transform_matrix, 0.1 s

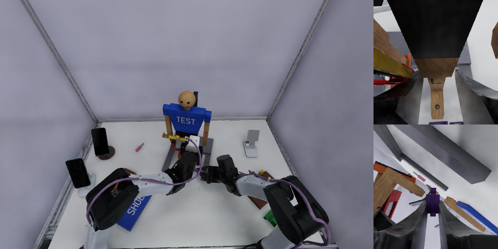R 349 -92 61, 58 44 -69, -80 15 -58, 15. L 420 -62 140, 95 -25 -16, -25 -97 1, 41. Camera -79 -18 836, 69 -1 -72, -2 -100 0
right matrix: 0.156 -0.800 0.579 0.349 -0.885 0.147 0.441 -0.092 -0.438 -0.581 -0.686 0.061; gripper: 0.015
left matrix: 0.160 -0.254 0.954 0.420 -0.028 -0.967 -0.253 -0.062 0.987 0.014 -0.162 0.140; gripper: 0.041

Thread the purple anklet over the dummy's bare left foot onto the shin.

right gripper: 0.000
left matrix: 0.167 -0.255 0.952 0.423 -0.036 -0.967 -0.253 -0.062 0.985 0.008 -0.171 0.137; gripper: 0.012
